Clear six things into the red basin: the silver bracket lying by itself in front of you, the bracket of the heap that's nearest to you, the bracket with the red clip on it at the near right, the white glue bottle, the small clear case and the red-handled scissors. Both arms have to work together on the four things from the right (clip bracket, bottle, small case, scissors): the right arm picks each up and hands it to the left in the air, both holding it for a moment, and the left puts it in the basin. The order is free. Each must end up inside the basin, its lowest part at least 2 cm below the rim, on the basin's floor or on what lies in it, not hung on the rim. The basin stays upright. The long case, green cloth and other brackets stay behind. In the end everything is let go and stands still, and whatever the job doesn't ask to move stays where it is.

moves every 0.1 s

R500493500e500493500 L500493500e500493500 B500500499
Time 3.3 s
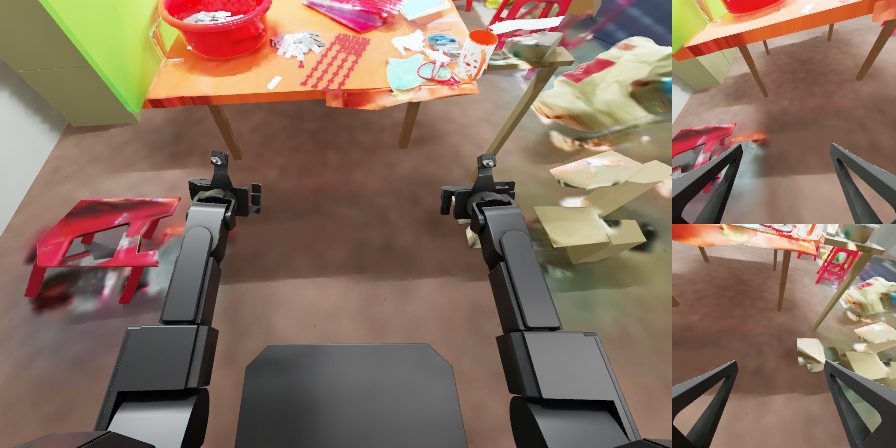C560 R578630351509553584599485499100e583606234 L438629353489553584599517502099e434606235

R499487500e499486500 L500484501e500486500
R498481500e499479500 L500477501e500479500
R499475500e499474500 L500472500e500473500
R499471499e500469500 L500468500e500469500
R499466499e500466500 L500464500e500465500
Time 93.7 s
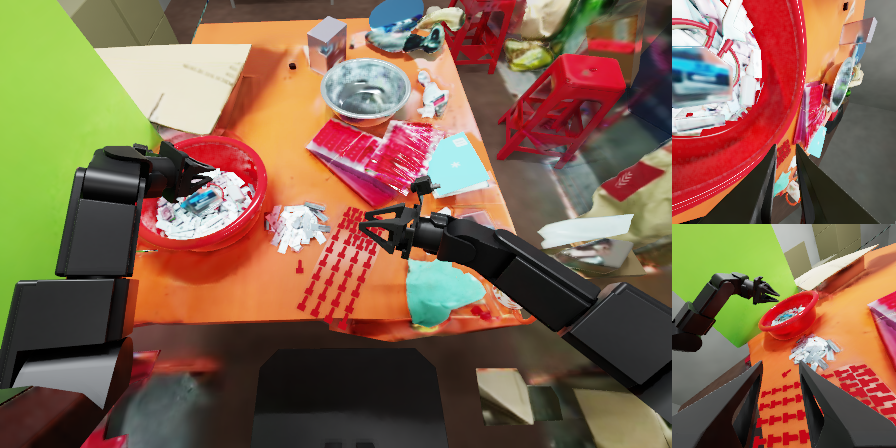C560 R511615316407516533537547580041e610589249 L430616348544569557542428555021e408594247

L496500496
L498499498
hold
hold
hold
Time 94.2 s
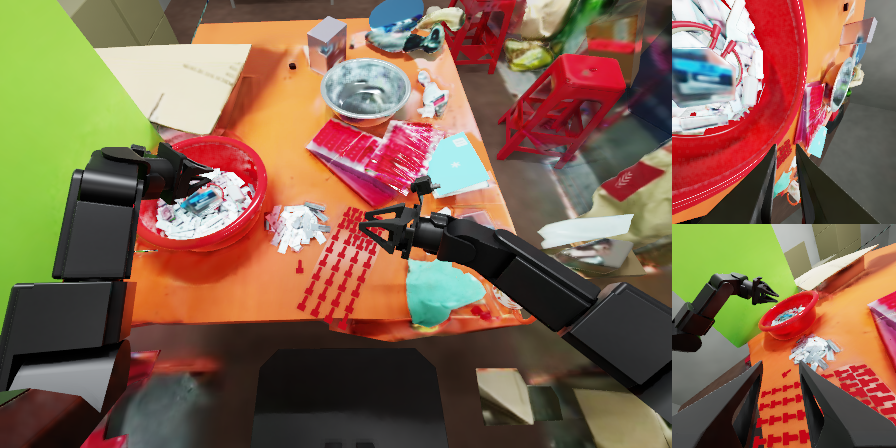C560 R511615316407516533537547580041e610589249 L430616347544569557542428555021e408594246

hold
hold
hold
hold
hold
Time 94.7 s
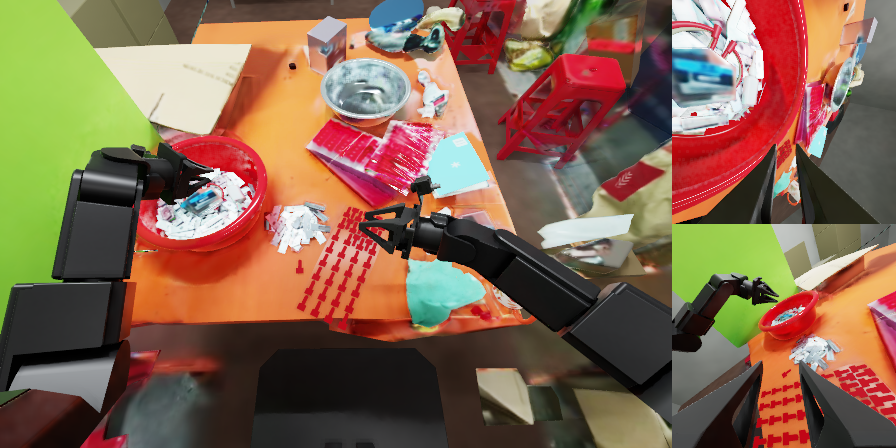C560 R511615316407516533537547580041e610589249 L430616347544569557542428555021e408594246

hold
hold
hold
hold
hold
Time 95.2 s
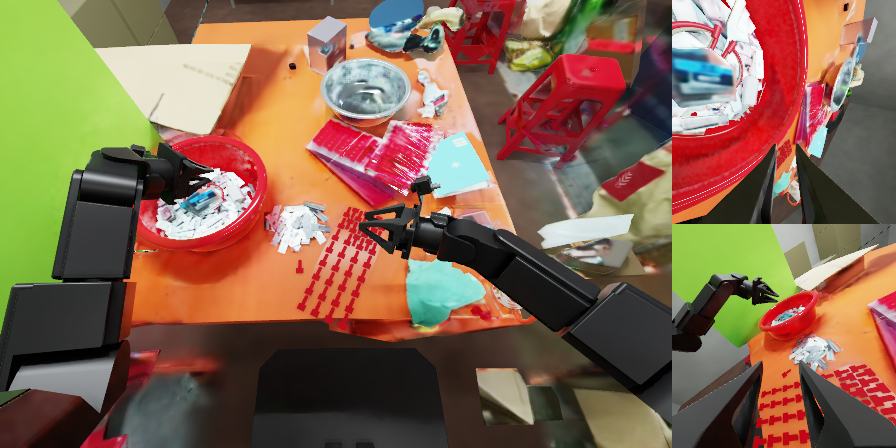C560 R511615316407516533537547580041e610589249 L430616347544569557542428555021e408594246

done
